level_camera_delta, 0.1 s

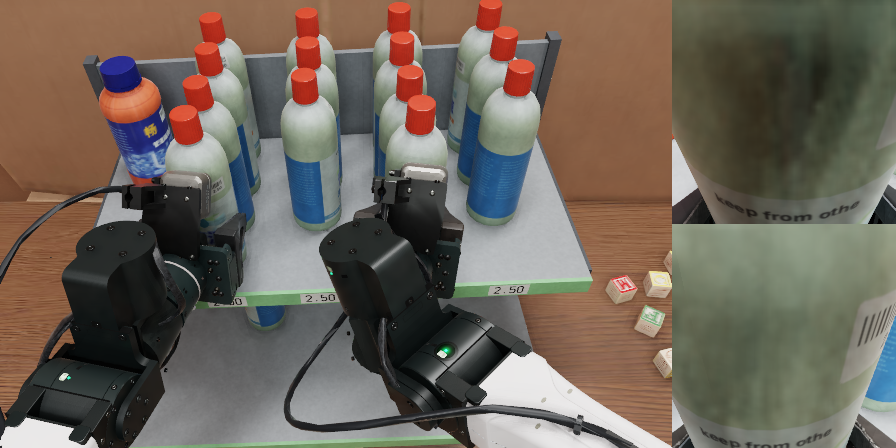R 58 448 419, 19 20 96, 98 1 -19, 57. L -156 450 418, 17 23 96, 98 1 -17, 58. Camera 793, -3 74 67, 100 5 0

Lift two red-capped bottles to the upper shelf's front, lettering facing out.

R502513497499500498466 L505511496500502499465
